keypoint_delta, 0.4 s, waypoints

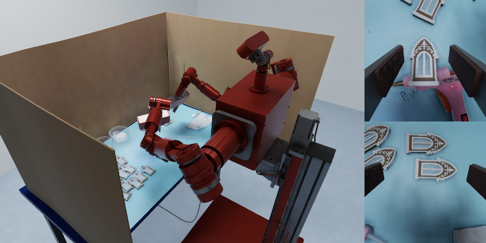R -83 837 1308, -35 88 32, 68 0 73, 94. L -156 858 1158, -7 89 45, 95 -9 31, 50. Camera 924, 0 56 83, 100 0 0

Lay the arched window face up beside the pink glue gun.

R500500501503499504498500496 L504505502490501498498496502
